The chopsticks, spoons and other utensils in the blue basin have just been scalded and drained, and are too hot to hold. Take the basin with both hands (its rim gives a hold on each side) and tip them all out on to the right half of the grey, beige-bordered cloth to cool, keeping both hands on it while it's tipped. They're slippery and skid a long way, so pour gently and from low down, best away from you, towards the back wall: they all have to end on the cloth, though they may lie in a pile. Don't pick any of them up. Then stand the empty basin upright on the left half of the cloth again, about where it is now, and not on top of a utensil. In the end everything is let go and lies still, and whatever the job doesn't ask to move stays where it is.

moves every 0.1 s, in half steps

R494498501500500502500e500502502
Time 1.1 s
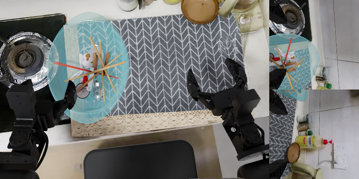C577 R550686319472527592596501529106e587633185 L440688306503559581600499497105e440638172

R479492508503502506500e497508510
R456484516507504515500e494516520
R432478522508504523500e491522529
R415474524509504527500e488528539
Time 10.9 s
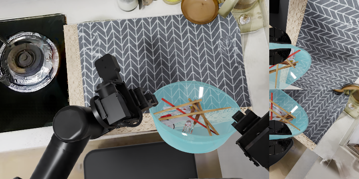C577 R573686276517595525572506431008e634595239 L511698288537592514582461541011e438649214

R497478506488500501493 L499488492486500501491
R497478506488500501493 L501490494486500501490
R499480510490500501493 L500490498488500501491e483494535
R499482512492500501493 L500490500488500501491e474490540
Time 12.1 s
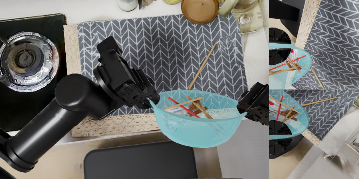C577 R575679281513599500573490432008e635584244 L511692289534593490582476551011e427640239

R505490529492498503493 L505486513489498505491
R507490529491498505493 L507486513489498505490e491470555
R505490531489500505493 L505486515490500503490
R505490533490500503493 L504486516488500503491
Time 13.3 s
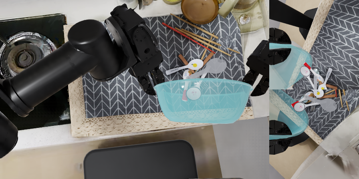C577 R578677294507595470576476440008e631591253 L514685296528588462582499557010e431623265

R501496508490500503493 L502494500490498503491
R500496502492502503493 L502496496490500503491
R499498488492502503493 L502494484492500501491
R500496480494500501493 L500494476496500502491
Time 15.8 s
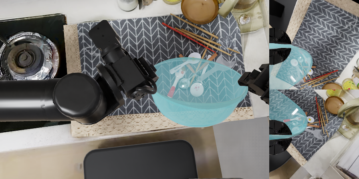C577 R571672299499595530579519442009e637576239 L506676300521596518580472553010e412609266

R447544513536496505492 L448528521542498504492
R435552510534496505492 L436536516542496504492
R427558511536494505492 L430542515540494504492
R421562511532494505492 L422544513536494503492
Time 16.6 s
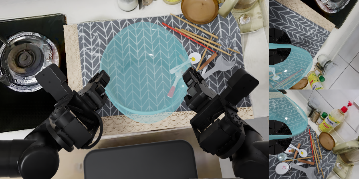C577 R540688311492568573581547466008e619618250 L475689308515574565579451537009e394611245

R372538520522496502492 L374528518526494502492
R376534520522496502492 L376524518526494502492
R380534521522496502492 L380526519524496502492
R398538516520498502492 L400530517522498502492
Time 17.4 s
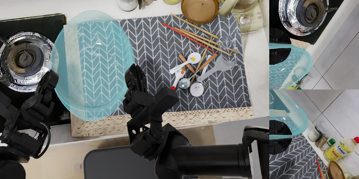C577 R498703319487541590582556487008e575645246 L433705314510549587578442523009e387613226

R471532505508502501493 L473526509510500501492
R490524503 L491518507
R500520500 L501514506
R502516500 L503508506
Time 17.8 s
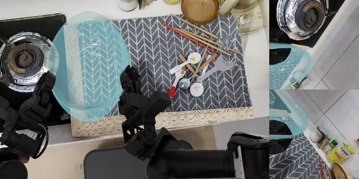C577 R495708319487538591582557488008e568647243 L430709315510547588578441522009e389616226

R502512500 L503506506
R502508500 L504502504
R502506498 L504500502
R502506498 L504500502
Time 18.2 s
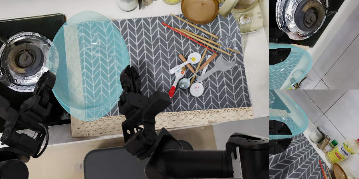C577 R495708320487537592581557489008e567647243 L430710315510546588578441521009e390617226

R502506498 L504500502
R502506496 L504500502
R502506496 L504500500
R502506498 L504500500
R502504498 L504500500
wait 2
R502502498498500498524 L504500500500500500523
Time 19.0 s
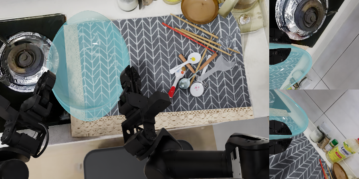C577 R495709320487538591581557487009e566647243 L430710316510546588578441521011e390617227

R500502498498500498524 L504500500500500500523
R500498502502500500520 L500500500500500500519
R504498504502500500508 L490502499500500502508
R502498502 L490500499
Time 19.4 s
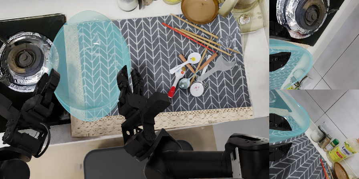C577 R495709319487539591581557488031e566647242 L431710316511546588578441521031e390617227

R502498502 L492500499
R502498504
R502498504
R508488501500500500509 L494490497500500500508
R515480495500500500509 L486480495500500500508
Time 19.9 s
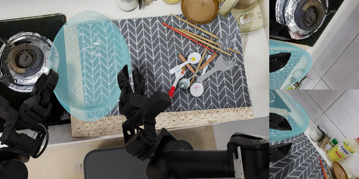C577 R496708319488539591581557487035e569647243 L430708315511546588578441521036e389615225

R526458484500500500507 L474458481500500500507
R535440473 L465442471
R535434465 L462436460
R534436457 L466436453
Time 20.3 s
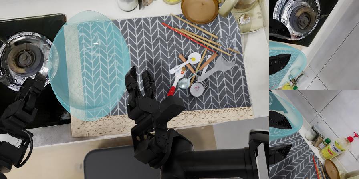C577 R503696314488538592582556487039e580645245 L423697309511545588578441521040e382606219

R522456462 L478456460
R513476471 L489474473
R504492482 L499488488
R501500492 L500496496
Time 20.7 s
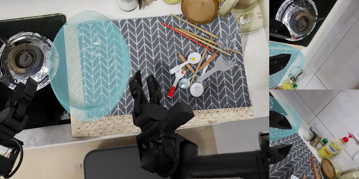C577 R506691309488538592581557487039e586643245 L420692304511546588578441521040e379600215

R500502496
R500502496
R500502496
hold
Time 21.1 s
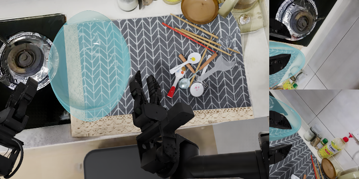C577 R506691309488539591581557487039e586643245 L421692304511546588578441521040e379600215

hold
hold
hold
hold
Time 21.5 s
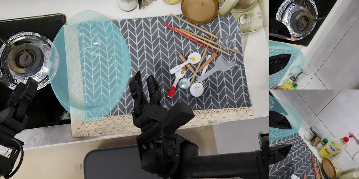C577 R506691309488539591581557487039e586643244 L421692304511546588578441521040e379600215

hold
hold
hold
hold
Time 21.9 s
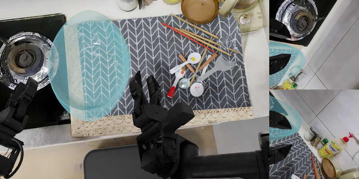C577 R506691309488539591581557487039e586643244 L421692304511546588578441521040e379600215

hold
hold
hold
hold
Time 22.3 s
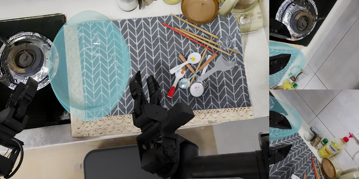C577 R506691309488539591581557487039e586643244 L421692304511546588578441521040e379600215

done
